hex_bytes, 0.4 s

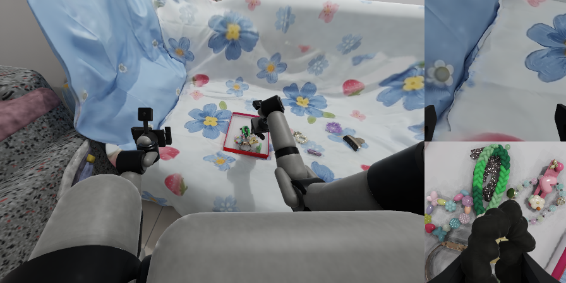R 212 519 568, -12 88 46, 97 0 25, 38. L -216 436 477, -2 37 93, 100 0 2, 89. Base. Camera 617, 0 72 69, 100 -1 0

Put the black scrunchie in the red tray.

88356E8FC8127F97C9FFF800800800800800800038800800800
